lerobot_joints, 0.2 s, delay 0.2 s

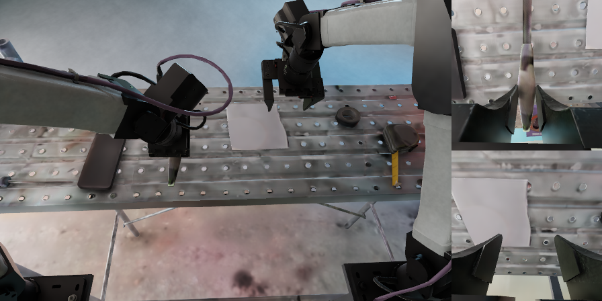R joints 20 122 90 -37 7 19, 427 -184 78, 36 0 -93, 0 -100 0, 87. L joints -47 101 57 -19 -22 -38, 288 91 83, 56 -4 -82, -6 -100 1, 28. Camera -82 2 598, 58 -4 -81, -4 -100 1
{"right_j1.pos": 20.0, "right_j2.pos": 122.2, "right_j3.pos": 89.6, "right_j4.pos": -37.4, "right_j5.pos": 7.0, "right_j6.pos": 18.8, "right_grip.pos": 100, "left_j1.pos": -46.6, "left_j2.pos": 100.8, "left_j3.pos": 57.2, "left_j4.pos": -19.4, "left_j5.pos": -22.5, "left_j6.pos": -38.1, "left_grip.pos": 32}

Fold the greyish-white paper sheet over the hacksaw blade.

{"right_j1.pos": 20.0, "right_j2.pos": 122.2, "right_j3.pos": 89.6, "right_j4.pos": -37.4, "right_j5.pos": 7.0, "right_j6.pos": 18.8, "right_grip.pos": 100, "left_j1.pos": -54.8, "left_j2.pos": 109.9, "left_j3.pos": 69.8, "left_j4.pos": -28.7, "left_j5.pos": -27.5, "left_j6.pos": -48.5, "left_grip.pos": 0}
